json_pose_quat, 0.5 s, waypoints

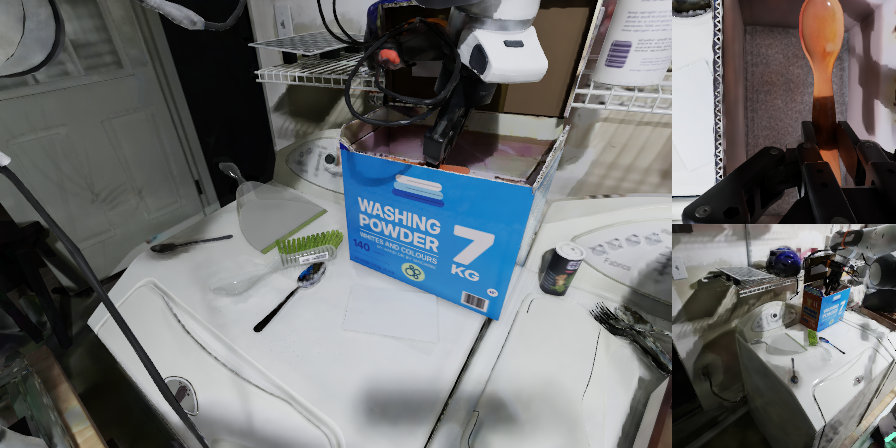R 668 -283 220, 11 28 -96, 99 5 13, 19. Camera 200 -482 451, 61 55 -57, 63 -77 -7
{"arm": {"position": [0.668, -0.283, 0.220], "rotation": [0.056, -0.674, -0.724, -0.139], "gripper": 0.019}}

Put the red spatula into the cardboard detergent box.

{"arm": {"position": [0.684, -0.286, 0.144], "rotation": [0.059, -0.674, -0.727, -0.119], "gripper": 0.000}}
